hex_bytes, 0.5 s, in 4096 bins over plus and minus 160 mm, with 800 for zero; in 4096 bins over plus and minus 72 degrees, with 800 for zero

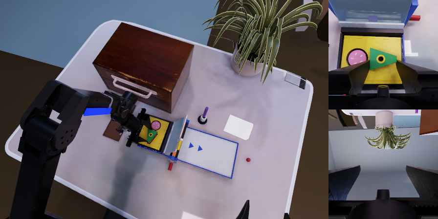R 236 495 -60, 29 18 94, -95 -4 30, 90. L -84 746 196, 53 81 -24, -33 -6 -94, 53. Camera 803, -2 92 39, 100 2 0

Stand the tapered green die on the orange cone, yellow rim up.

80080080080080080000082D8057BB800800800862
